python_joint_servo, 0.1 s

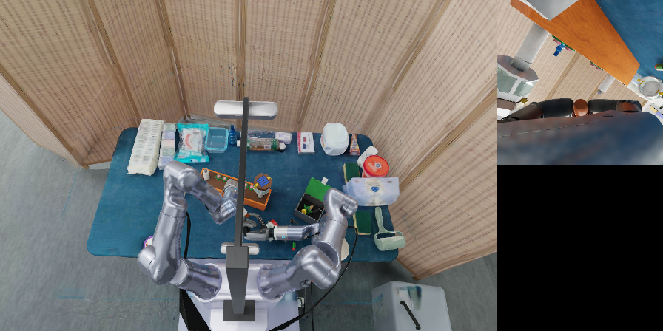R joints 60 -88 -19 -90 -107 58 -133, 298 -26 121, 93 35 -12, -35 75 -56, 15, tips -10 102 112, -23 124 133, -28 82 85, -45 82 78, -63 85 73. L joints -122 -67 -3 -114 -60 53 67, 324 32 170, -32 1 -95, 92 -22 -32, 25, tips -5 93 119, 14 120 146, 16 84 79, 34 89 74, 51 88 66. Camera -188 -7 1331, 52 -1 -85, 2 -100 3
right.servo_j([1.056, -1.535, -0.328, -1.579, -1.872, 1.019, -2.313])
right.gripper.move(0.015)
right.move_thumb(-0.010, 0.102, 0.112)
right.move_index(-0.023, 0.124, 0.133)
right.move_middle(-0.028, 0.082, 0.085)
right.move_ring(-0.045, 0.082, 0.078)
right.move_little(-0.063, 0.085, 0.073)
left.servo_j([-2.135, -1.176, -0.059, -1.993, -1.044, 0.917, 1.162])
left.gripper.move(0.025)
left.move_thumb(-0.005, 0.093, 0.119)
left.move_index(0.014, 0.120, 0.146)
left.move_middle(0.016, 0.084, 0.079)
left.move_ring(0.034, 0.089, 0.074)
left.move_little(0.051, 0.088, 0.066)

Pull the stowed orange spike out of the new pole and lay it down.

right.servo_j([1.017, -1.559, -0.352, -1.532, -1.905, 1.050, -2.307])
right.gripper.move(0.000)
left.servo_j([-2.136, -1.176, -0.059, -1.992, -1.044, 0.914, 1.161])
left.gripper.move(0.000)
